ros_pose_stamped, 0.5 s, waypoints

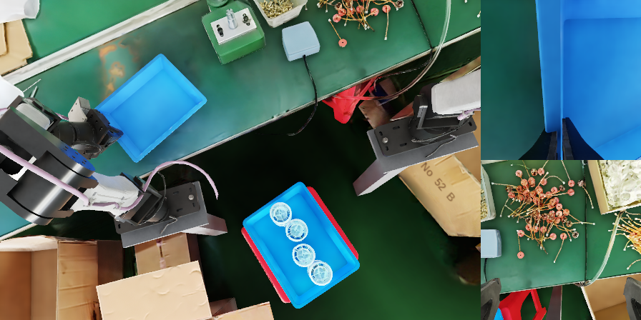R 275 -356 317, 45 0 -89, -2 -100 -1, 90. L 201 363 53, 20 -37 -91, 38 -82 42, 3. Camera -158 36 830, 26 7 -96, -26 -96 -14
right_pose: {position: {x: 0.2751, y: -0.3560, z: 0.3166}, orientation: {x: -0.973, y: 0.009, z: -0.232, w: 0.000}}
right_gripper: {position: 0.0896}
left_pose: {position: {x: 0.2010, y: 0.3634, z: 0.0529}, orientation: {x: 0.953, y: 0.213, z: 0.058, w: 0.207}}
left_gripper: {position: 0.0029}

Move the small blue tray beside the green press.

left_pose: {position: {x: 0.2003, y: 0.3575, z: 0.0626}, orientation: {x: 0.950, y: 0.221, z: 0.046, w: 0.215}}
left_gripper: {position: 0.0000}
